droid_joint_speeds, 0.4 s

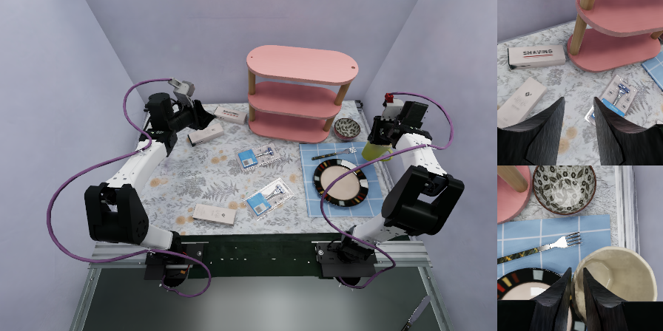R joints -24 92 69 -22 -16 -14, 403 -443 168, 75 -4 -66, -5 -100 0, 12. L joints -4 85 65 3 31 -4, 439 182 262, 78 -58 -25, -53 -82 22, 30. Camera -128 24 852, 51 1 -86, 0 -100 -2

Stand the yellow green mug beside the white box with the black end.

[0.18, -0.23, -0.15, -0.14, -0.21, -0.21, 1.00, -0.08, 0.00, 0.14, -0.37, 0.11, 0.20, 0.68]
